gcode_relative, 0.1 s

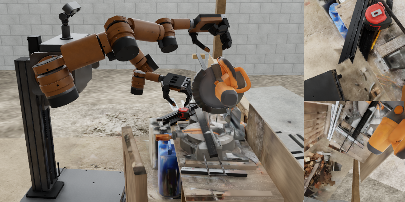R 695 -64 560, 25 -24 -94, -96 5 -26, 70, tips -94 -71 151, -117 -141 154, -94 -162 152, -37 -90 43, -19 -109 35. L 523 175 173, 0 0 -100, 94 35 0, 57, tips -95 73 150, -107 129 150, -83 148 149, -37 90 43, -19 109 34. Camera 553 -1776 902, -9 93 -34, 99 10 0

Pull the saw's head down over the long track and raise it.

T1 G91 G1 X2.9 Y-0.1 Z-1.5 A0.5 B0.2 C-0.3 S69.1
T2 G91 G1 X0.0 Y0.0 Z0.0 A0.0 B0.0 C0.0 S56.5
